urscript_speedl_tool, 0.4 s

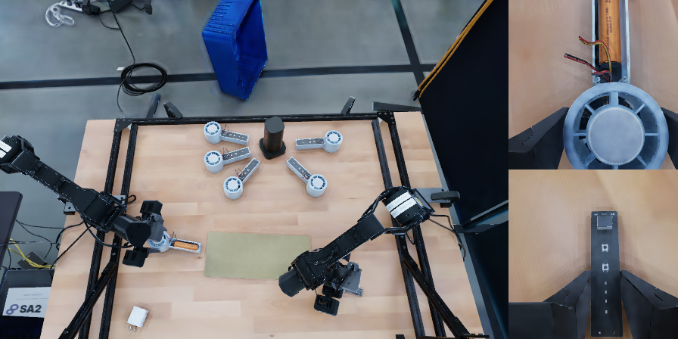R 250 1022 106, 55 81 -19, -33 0 -94, 19. L -287 993 233, 44 89 -8, -19 1 -98, 59. Camera 1035, 0 91 42, 100 0 0

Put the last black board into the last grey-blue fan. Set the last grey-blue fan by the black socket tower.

speedl(in_tool([0.011, -0.006, -0.098, -0.11, -0.24, 0.53]), a=5) # right
rq_move(236) # right
speedl(in_tool([0.142, -0.012, -0.007, 0.03, -0.02, -0.08]), a=5) # left
rq_move(117) # left
